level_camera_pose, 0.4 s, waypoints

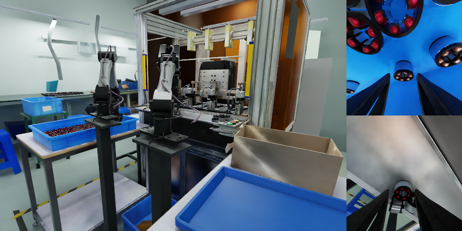R 1 206 1144, -1 100 9, 99 1 11, 48. L -392 341 1206, 9 96 -26, 94 0 33, 49. Camera 376, 0 21 98, 100 0 0
R500551536499600509599501511048 L402585551509596474594500533049

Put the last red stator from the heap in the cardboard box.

R500554535499600508600500510049 L402585551509596475594500533049
